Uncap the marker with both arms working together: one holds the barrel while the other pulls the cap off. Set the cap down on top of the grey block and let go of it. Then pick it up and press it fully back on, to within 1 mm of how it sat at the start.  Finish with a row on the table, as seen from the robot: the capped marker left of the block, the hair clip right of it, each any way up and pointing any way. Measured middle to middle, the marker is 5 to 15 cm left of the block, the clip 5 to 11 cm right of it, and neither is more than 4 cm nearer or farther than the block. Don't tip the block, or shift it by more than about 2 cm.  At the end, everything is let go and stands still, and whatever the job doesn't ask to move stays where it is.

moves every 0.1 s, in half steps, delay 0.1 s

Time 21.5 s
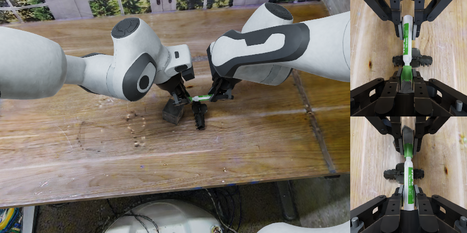C560 R523699386466594496490500599016e572571299 L505700384542591504511499401015e417586303

L510498502
L506498501
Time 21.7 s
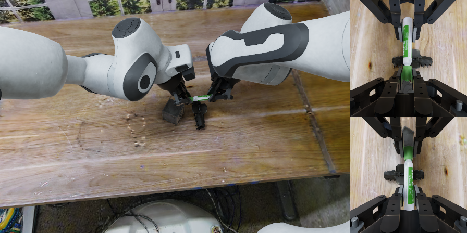C560 R523699386466594496489500599016e572571299 L506700384542591504511499401015e417586304

L502500500
L500500500
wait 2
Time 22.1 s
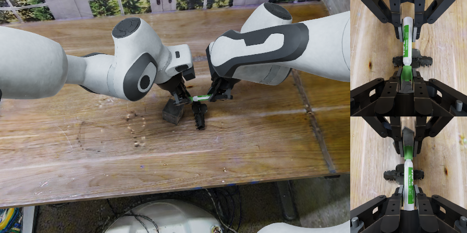C560 R523699386466594496489500599016e572571299 L505700385542591504511499401015e417586304

hold
hold
L502498500500500500530
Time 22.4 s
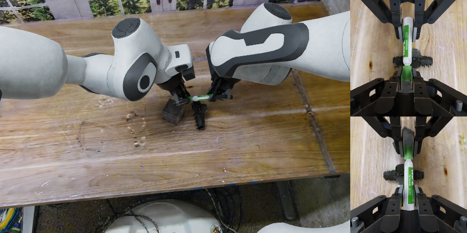C560 R523699386466594496489500599016e572571299 L505700385542591504511499401015e417586304

L500498500500500500530
L498496500500500500529
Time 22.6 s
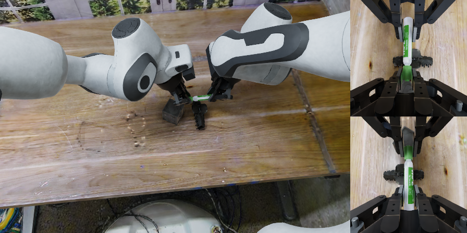C560 R523699386466594496489501599016e572571299 L506700385542591504511499401020e417586304

L494498501500500500521
R500500500 L470488497500500502513
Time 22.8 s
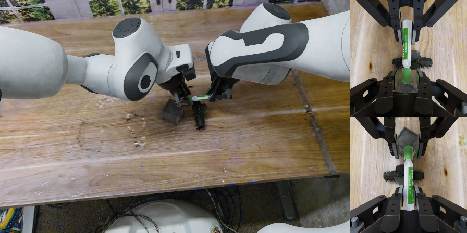C560 R523699386466594496489501599016e572571299 L506700385542591504511499401036e417586303

R496500499 L453474490500500502505
R466500495 L412466480
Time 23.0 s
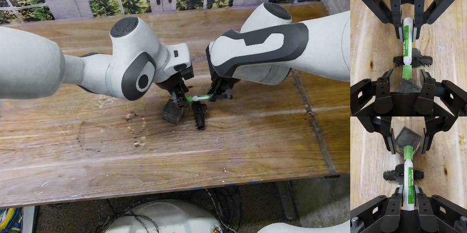C560 R523699386466594496489501599016e572571299 L503699385542591504511500401045e415585302

R438500492 L389466472
R401502488 L370476465500500500509
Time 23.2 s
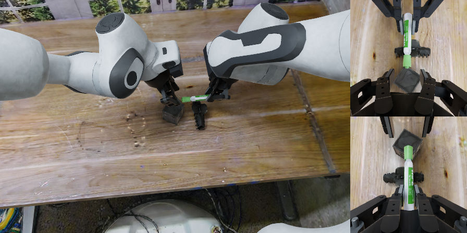C560 R519699386466594496489501599016e571571300 L494695383542591504511500401045e411580297

R387502486 L368478463500502498509
R381502487 L369480461500502500514
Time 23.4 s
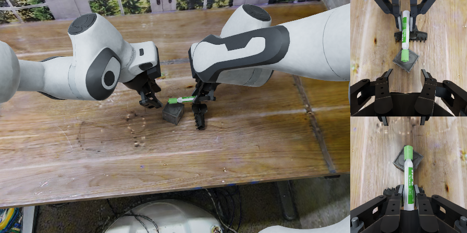C560 R508699384466594496489501599016e568571301 L481693380542591505511500401050e404576291

R382502489 L369480461498500500508
R386502492 L368480463500500500514
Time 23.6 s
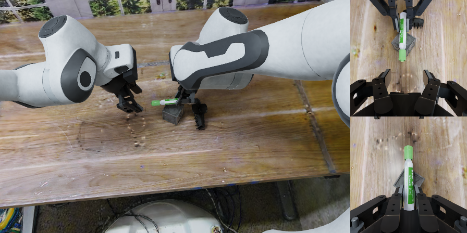C560 R495699383466594496489501599016e563572304 L467691376542591505511500401058e399573284

R386502490 L371478461500502500508
R406516491 L374478464500500500514
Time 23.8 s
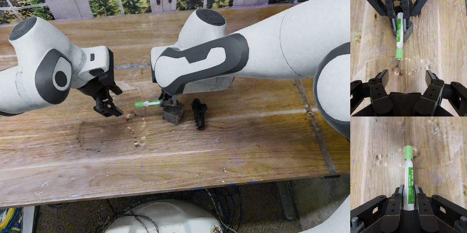C560 R483700381466594496489501599016e558574306 L454689373542591505511500401066e395570276

R424528494 L380476465498500500508
R464554500 L413466474500502500513
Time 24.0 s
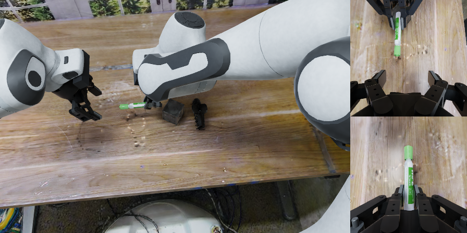C560 R473701380466594496489501599016e554576309 L440686369542591505511500401075e393567269

R487566504 L441458478498502500507
R503566505 L479448491500500502506
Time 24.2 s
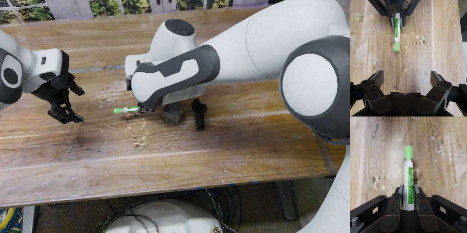C560 R469707379466594495489501599016e552579313 L432683367543590505511500401082e392565264

R501556504 L495444495
R497536504 L500456498
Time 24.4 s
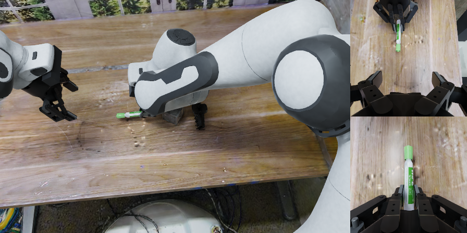C560 R470714380466594495489501599016e551583316 L430678367542591505511500401085e394563260

R497526504 L499472496
R500516502 L494490497
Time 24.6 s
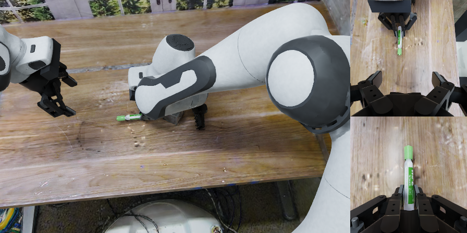C560 R469718380466594496489501599016e551586318 L430673367542591505511501401085e396562258

R500510502 L499498496
R500504502502500500524
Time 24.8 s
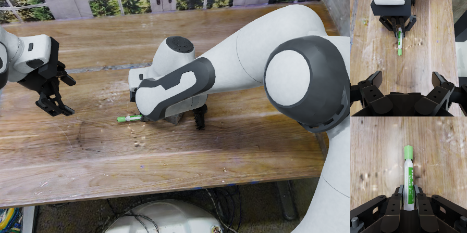C560 R470719380466594496489501599016e550587319 L430672366542591505511501401085e396562257

R500498502502500500524
R500498500500500500524
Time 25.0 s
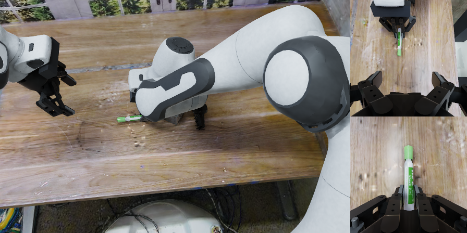C560 R469720380466594496489500599020e550587319 L430672366542591505511500401085e396562257

R500500498500500500516
R500500500500500500507
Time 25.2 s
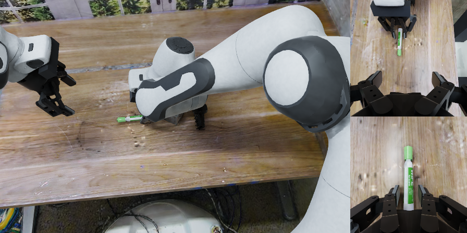C560 R469720380466594496489500599037e550587319 L430672366542591505511500401085e396562257

R500498500
hold
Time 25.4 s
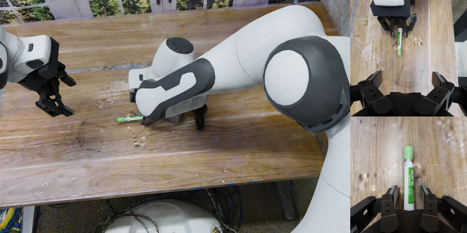C560 R469720380466594496489500599040e550587319 L430672366542591505511500401085e396562257

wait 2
R502482500
R502466500
R502428498
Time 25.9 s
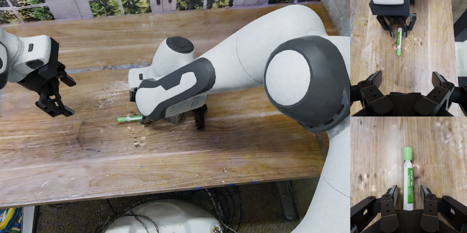C560 R469718380466594497489500599040e551586318 L430672366542591505511500401085e397562257

R501404496
R501390496498500500509
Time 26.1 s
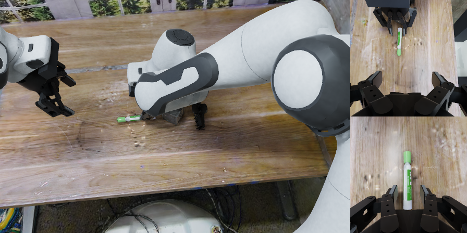C560 R469710381466594497490500599040e552582315 L430672366542591505511500401085e397562257

R501394494498498500509
R501424496498498502540
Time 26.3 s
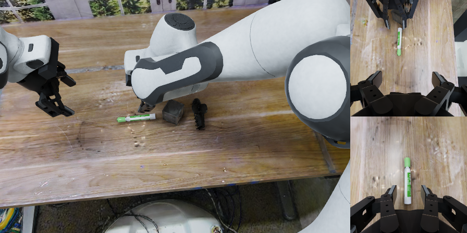C560 R469696381467594497489500599049e553574308 L430672366542591505511500401085e397562257

R501450496498500502536
R500482498500500502533
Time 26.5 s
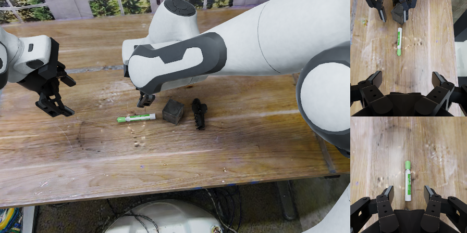C560 R469691380467594496489500599057e554572305 L430672366542591505511500401085e397562257

R500496498500500502524
R500502498500500500515
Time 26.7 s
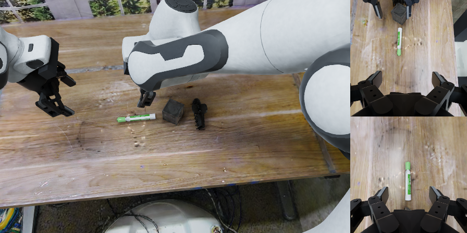C560 R469689380466594496489500599074e554571304 L430672366542591505511500401085e397562257

R498500500500500500506
hold
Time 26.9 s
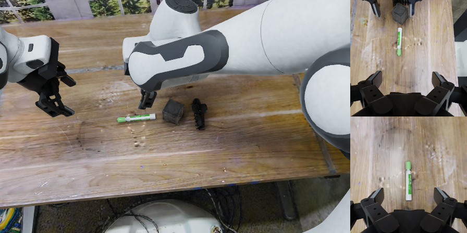C560 R470690380466594496489500599085e554571304 L430672366542591505511500401085e397562257

hold
hold
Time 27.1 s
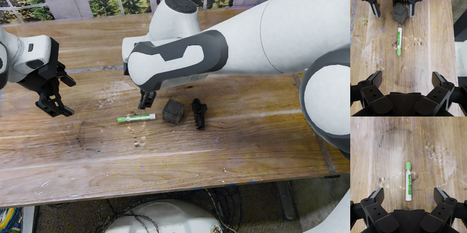C560 R469689380466594496489500599085e554571304 L430672366542591505511500401085e397562257

hold
hold
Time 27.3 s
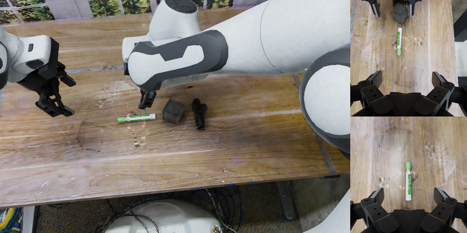C560 R469689380466594496489500599085e554571304 L430672366542591505511500401085e397562257

hold
hold
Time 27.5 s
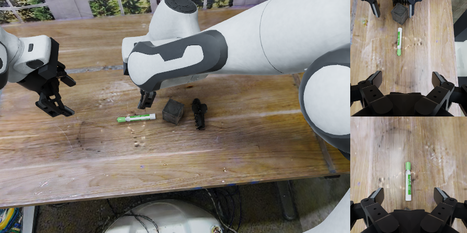C560 R469689380466594496489500599085e554571304 L430672366542591505511500401085e397562257

hold
hold
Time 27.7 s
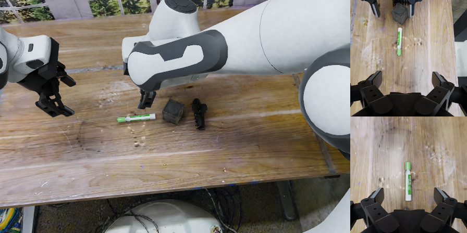C560 R469689380466594496489500599085e554571304 L430672366542591505511500401085e397562257

hold
hold
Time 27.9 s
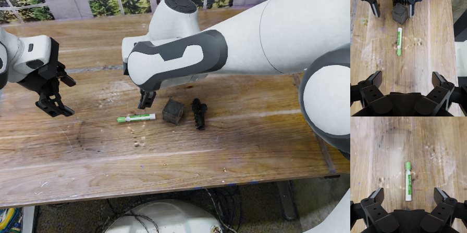C560 R469689380466594496489500599085e554571304 L430672366542591505511500401085e397562257

hold
hold
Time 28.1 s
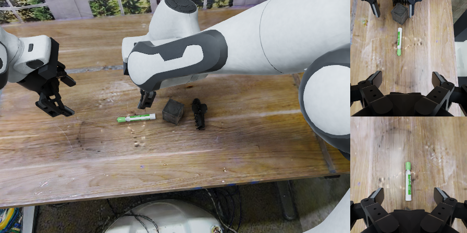C560 R469689380466594496489500599085e554571304 L430672366542591505511500401085e397562257

done
